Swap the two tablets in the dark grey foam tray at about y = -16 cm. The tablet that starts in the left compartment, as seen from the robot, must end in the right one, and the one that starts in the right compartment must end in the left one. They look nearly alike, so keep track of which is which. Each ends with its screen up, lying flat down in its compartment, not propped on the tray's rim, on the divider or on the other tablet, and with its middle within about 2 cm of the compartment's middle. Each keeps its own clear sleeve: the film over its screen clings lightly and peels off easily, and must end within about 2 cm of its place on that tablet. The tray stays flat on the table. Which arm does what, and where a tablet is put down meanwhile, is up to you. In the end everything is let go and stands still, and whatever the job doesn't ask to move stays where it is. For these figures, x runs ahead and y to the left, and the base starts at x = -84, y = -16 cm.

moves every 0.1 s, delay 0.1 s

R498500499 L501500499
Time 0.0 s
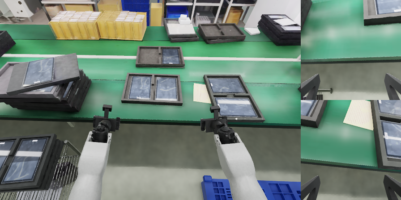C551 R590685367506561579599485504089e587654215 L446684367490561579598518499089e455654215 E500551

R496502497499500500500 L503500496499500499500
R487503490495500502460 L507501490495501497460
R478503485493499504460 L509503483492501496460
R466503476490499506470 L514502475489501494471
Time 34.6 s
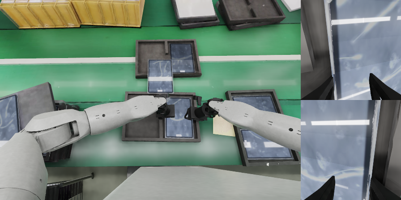C568 R557716309465594501594535497046e646609247 L529715311535594500594465498047e421624265 E500568

R457477497499500514500 L537477489498501488500
R458474497499500513500 L537474487498502489500
R459466497499499513500 L537465489498502489500
R460460498499499513500 L538458490498502488500
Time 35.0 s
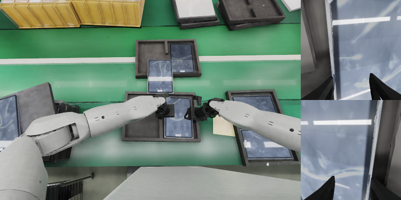C568 R557715308464593501593536497047e647608246 L529715311535594500594465498047e420625263 E500568

R461456498499499513500e502498497 L538455488498501488500
R460456499499500513500e501498497 L538454489498502488500e504501499
R459462497499500514500 L538459490498502488500e505502498
R460469493498499513500 L538466487497502488500
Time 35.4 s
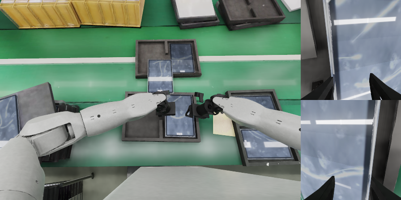C568 R557706310464593501593536497047e649606245 L529706313535594501594465498047e418624263 E500568

R461475493498499513500 L539473484497502488500
R460477495499499513500 L538475486498502488500
R459478496499499514500 L537477488498502488500
R459479496499499514500 L537477488498502488500
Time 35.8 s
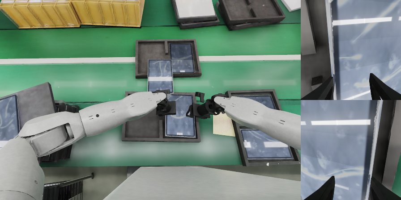C568 R557704309464593501593536497047e650606245 L529704312535594500594465498047e417624263 E500568

R459479496499499513500 L537477488498502488500
R459479496499499514500 L537477488498502488500
R459479496499499514500 L537477488498502488500
R459479496499499513500 L538477488498502488500
R458479496499499513500 L536478488498502488500
R456478496499499513500 L534477488497502488500
R445478497499499513500 L523477489497502488500
R435478497499499513500 L513478489498501488500
R418478498499498514500 L497480491498501488500
R407477497499498514500e462532513 L486481493498501488500
R401477498498498514500e456535514 L479481493498501488500
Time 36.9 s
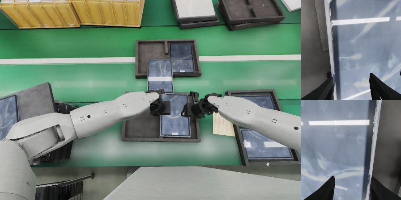C568 R548704309465594501594535497047e644610247 L520703312536593501593464499047e410621260 E500568

R397476497498498515500 L476481494498501489500e469489479
R398478494498498514500 L478482492498501488500e471489476
R401477495499498513500 L480484490497501488500
R405476495498497514500 L484485488497501488500
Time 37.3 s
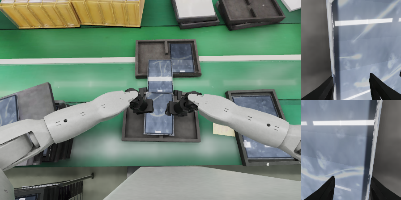C568 R525704311465594501594535498047e630621252 L497703313536593501593464500047e396615252 E500568

R408475497498498514500 L488482492498501488500
R423475498499498513500e460515512 L502481494498501488500
R434476496499499513500e468511509 L513482493498501488500
R449482494499499513500 L528487492498502487500
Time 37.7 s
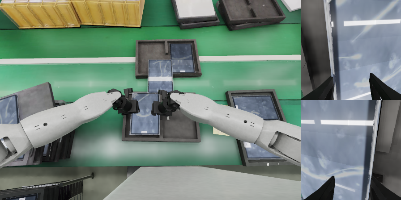C568 R507704311464593500593536499047e617627257 L479704313535594501594465501047e387609247 E500568

R458489493498499512500 L538491491498502486500
R463493493498499512500 L542496490498502487500
R465497492499499511500 L543500490498502487500
R468499492499499510500 L541502490497502488500
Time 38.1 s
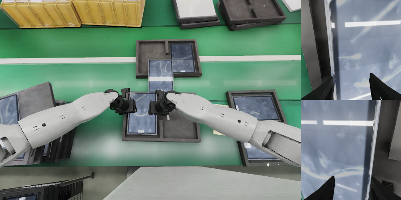C568 R504707312463593500593537499047e613629257 L476707315535594502594465500047e386608246 E500568

R470500493499499509500 L538503490497501489500
R471498494499499509500 L534501492498501491500
R473497494499499508500 L532499493499501491500
R473491496499499508500 L532493494499501491500
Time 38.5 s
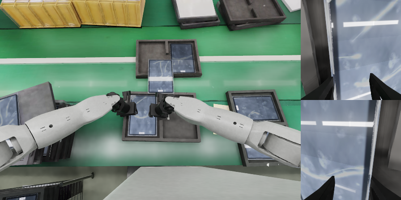C568 R504714311464593500593536499047e612630257 L476714313535594501594465500047e389611246 E500568

R472486497499499509500 L532489494499501491500
R472483497499499509500 L532487494498502491500
R472483497499499509500 L532487494498502491500
R472482497499499509500 L532487495499501491500
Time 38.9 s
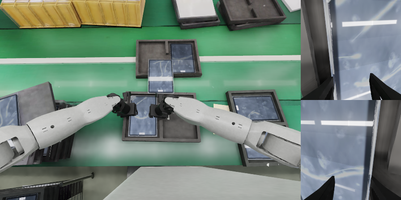C568 R505715311464593500593536499047e611630257 L477715313535594501594465500047e389611246 E500568

R472482497499500509500 L532487495499501491500
R472482497499500509500 L532487494499501491500
R472483497499499509500e495497506 L532487494499501491500
R472482497499499509500e495497507 L532487494499501491500
R472482498499500509500 L532487494499501491500
R472482497499500509500 L532487494498501491500
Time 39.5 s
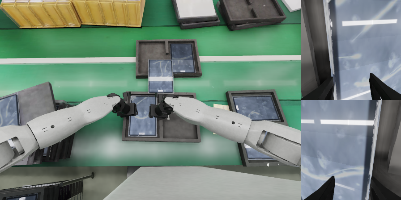C568 R504715311464593499593536499047e611630257 L477715313535594501594465500047e389612246 E500568

R472482496499500509500 L532487494498502491500
R472482496499499509500 L532487494498501491500
R478487498500500507500 L525491495499501493500
R484492499500500505500 L519495496499501496500
R494497501500500501500 L509499499500500499500
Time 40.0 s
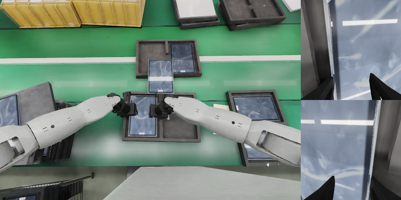C568 R504716311464593500593536499047e611630258 L476715313535594501594465500047e389612246 E500568

R503501504500500498500 L498502502501500503500
R506500504 L496502501
R507499503 L494501500
R506491502 L495492500
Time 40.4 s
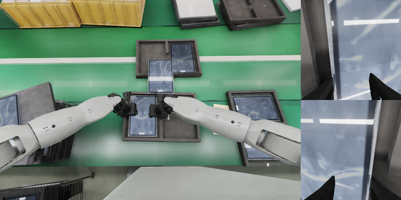C568 R504716311465594499594535499047e611629258 L476716313534594501594466500047e389611247 E500568

R506484502e512489506 L497484499
R505474502e514487508 L497474500
R504466507 L497468501
R505462512 L499463507
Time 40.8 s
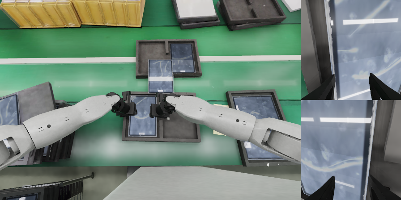C568 R506710310465594498594535500046e615627260 L476710313534594501594466500047e387609246 E500568

R507462515 L501463511
R514466526 L507466523
R520469536 L513468533
R526478548 L517477544
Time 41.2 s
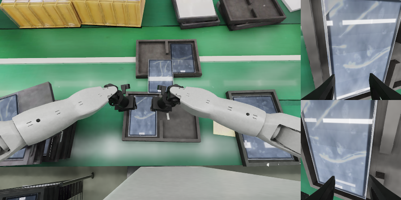C568 R508697316464593499593536500046e618623263 L477697318534594501594466501047e386605249 E500568

R530485554 L522484550
R531492556 L522490551e529502538
R530493554 L523492550e531500539
R530493554 L522490553
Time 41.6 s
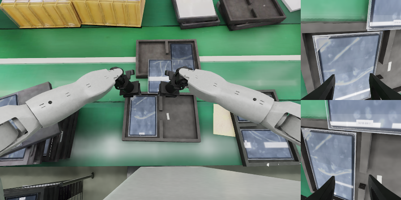C568 R519692336465594499594535500046e620617270 L483693336534594501594466501047e394607261 E500568

R529492555e497480524 L522490553
R526492555e494480526 L523492550
R525491556 L524493549
R521494550 L524496545
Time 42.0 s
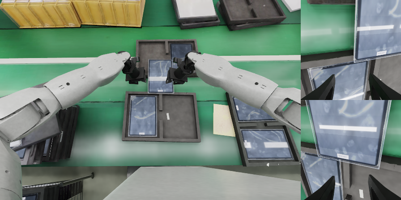C568 R530691356465594499594535499046e618611278 L489691356533594501594467501047e407607274 E500568

R517497544 L524497541e538493531
R507500530 L521500529e531492525
R499502521 L518501519
R493502510e491493510 L514500510
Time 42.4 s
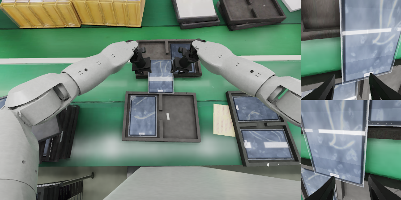C568 R536692371465594500594535499046e612608285 L497691371534594502594466501047e420606285 E500568

R490501504e494493508 L511503502
R495499502 L505504498
R498495505 L501503498
R500496504 L500501497
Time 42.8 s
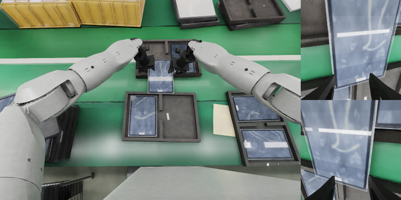C568 R533694371465594499594535500046e609608287 L501691373535594502594465500047e424606287 E500568

R501497503 L499501497
R500497502 L499501498
R500496502 L500501498
R500497502 L500500498
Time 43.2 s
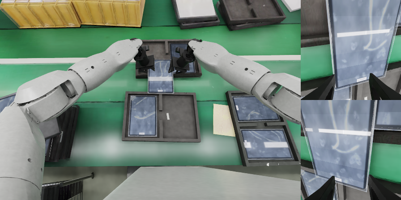C568 R533693372465594499594535500046e609607287 L501691373534594502594466500047e424606287 E500568

R500497501
hold
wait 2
R500502503 L500502503
R500505506501501499500 L500506506499501500500
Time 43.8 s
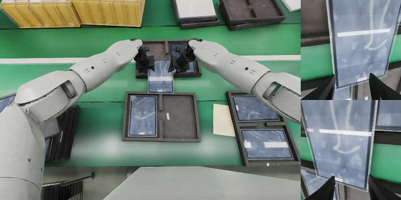C568 R533693373465593500593535499046e609607287 L501692372534594502594466500047e424607287 E500568

R500510510 L500512510
R498515510 L504515512
R498520506 L505518508
R497522501 L505519505
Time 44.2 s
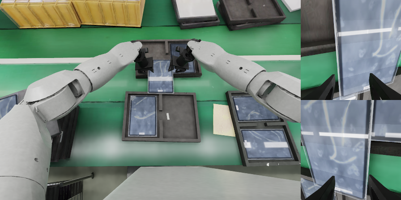C568 R534697377465594502594535498046e605608289 L500699375534594500594466500047e429608288 E500568

R498523498e486499506 L503521501e515497506
R499524498e486498506 L502522501e515496507
R499521500 L502518503
R497515504 L505513506
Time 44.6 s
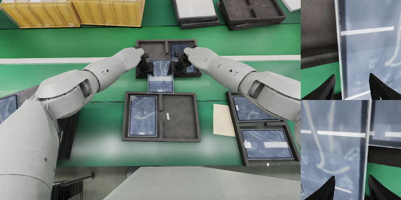C568 R533708375465594500594535499046e599609290 L500709374533594499594467499047e435608290 E500568

R496511502 L505508505
R496509499 L505506502
R498504498e496495504 L503502501e504494505
R499502499e499494504 L501499502e501493505
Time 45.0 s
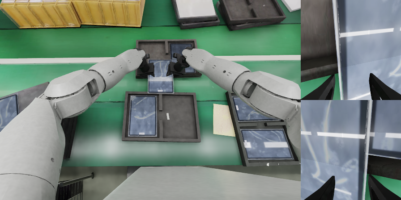C568 R532711377465594500594535499046e595610291 L501712375534594500594466499047e440609291 E500568

L500497503
L501497503
L501497503
L501497503
L501497503
L501497503
L501498502
hold
R499498500 L501495501
R499495500 L501492501
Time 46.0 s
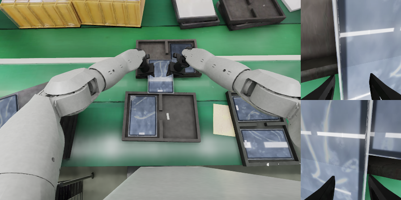C568 R532711377465594500594535499046e595608292 L501713375534594499594466499047e440608292 E500568

R495495500 L505493501
R490497499 L511495500
R487497498500499503500 L513496498499500497500
R483495498499499505500 L517494496498501495500
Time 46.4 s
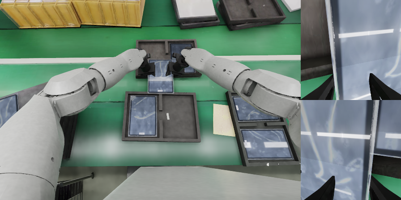C568 R531711377466594501594534499046e595608292 L503712376534594501594466499047e439608292 E500568

R475490497499499509500 L523490495498501492500
R467485497499499511500 L530484495498501489500
R460481496499499514500 L538481494498501486500
R453478495499498518500 L544478493498502483500
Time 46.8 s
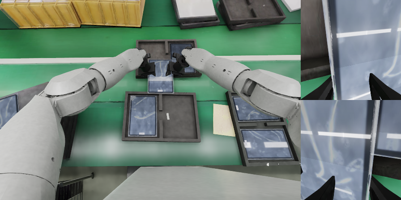C568 R531710377463593500593537499046e595608292 L503711376536593500593464500047e440608292 E500568

R454477495499498517500e497495504 L545477493498502484500
R454476495499499515500e497493505 L544475494498502485500
R456471497499499513500 L545471494498502487500e501491506
R456467498499499512500 L545467494498502487500e499490507
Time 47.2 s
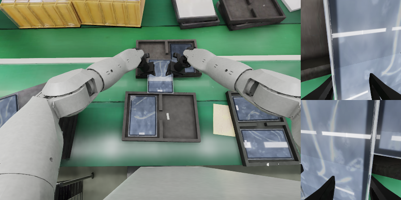C568 R531710377459591501591541499047e597607292 L503710376540592500592460500047e438608291 E500568

R456466497499499512500 L545463496498502487500
R456464498499498512500 L545463496499502487500
R456467497499498513500 L545466494498501488500
R456470496499499513500 L545470493498501488500
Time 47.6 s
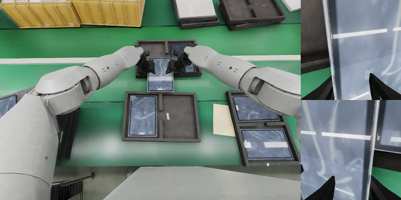C568 R531705377460591500591540499047e600606293 L503706376540592500592460500047e435606292 E500568

R456475495499499513500 L545474493498502487500
R456478495499499513500 L545477494498502487500
R455479495499498513500 L545478494498502487500
R455479495499498513500 L545478494498502488500
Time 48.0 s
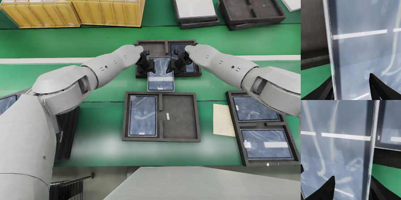C568 R531703377459591500591541499047e601605293 L503704376540592500592460500047e434605292 E500568

R455479495499498512500 L545478493498502488500
R455479496499499512500 L545478494499502488500
R455479496499499512500 L545478493499502488500
R456479495499498512500 L545478494498502488500
R455479495499498513500 L544478493498502488500
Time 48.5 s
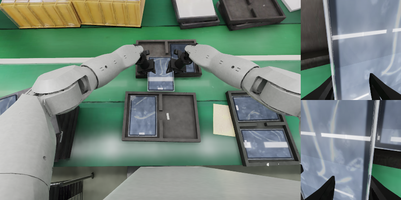C568 R531703377460591501591540499047e601605293 L503704376540592500592460500047e433605292 E500568

R455479495499498513500 L545478493498502488500
R455479495499498513500 L545478493498502488500
R455479496499499513500 L545478493498502488500
R455478494499499513500 L545478491498502488500
